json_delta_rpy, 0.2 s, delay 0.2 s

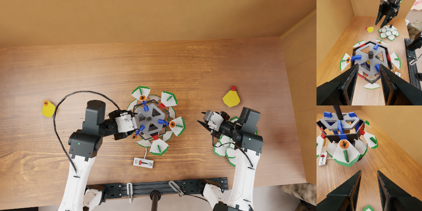R 324 -226 219, 43 68 -59, 87 -49 8, 34. L 319 47 288, 19 -75 -63, -97 -22 -3, 45. Camera 271 -28 1115, 12 -2 -99, -4 -100 1

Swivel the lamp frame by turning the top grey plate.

{"right": {"position": {"x": 18.2, "y": -24.2, "z": -10.3}, "rotation": {"roll": -4.8, "pitch": 3.4, "yaw": -10.4}, "grip": 0.48}, "left": {"position": {"x": 2.4, "y": -10.4, "z": -8.8}, "rotation": {"roll": 0.0, "pitch": 0.0, "yaw": 0.2}}}
